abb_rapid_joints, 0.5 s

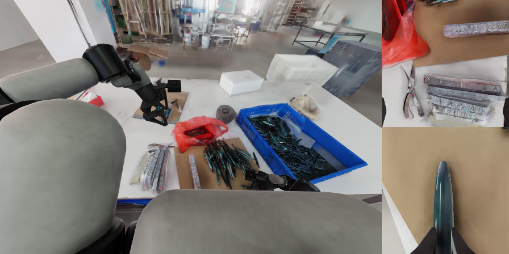R joints 53 66 27 -138 -12 22 -61, 286 -271 17, 8 31 -95, 97 -26 0, 11. L joints -28 77 -13 -145 24 51 -70, 429 149 356, 4 -42 -91, -100 -10 0, 89. Torso joints 689. Base. Camera 65 62 676, 69 -2 -72, 1 -100 4
T_ROB_R: MoveAbsJ [52.5,66.0,26.6,-137.8,-12.3,22.1,-61.1], vmax, fine, tool0;
T_ROB_R: g_MoveTo 11.0;
T_ROB_L: MoveAbsJ [-28.5,77.4,-13.2,-144.9,23.6,50.6,-70.0], vmax, fine, tool0;
T_ROB_L: g_MoveTo 88.9;
Set_torso [689.4];
Set_base [0.0,0.0,0.0];

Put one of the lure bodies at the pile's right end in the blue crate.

T_ROB_R: MoveAbsJ [43.0,64.4,26.1,-144.5,-10.6,42.1,-64.2], vmax, fine, tool0;
T_ROB_R: g_MoveTo 4.9;
T_ROB_L: g_MoveTo 89.6;
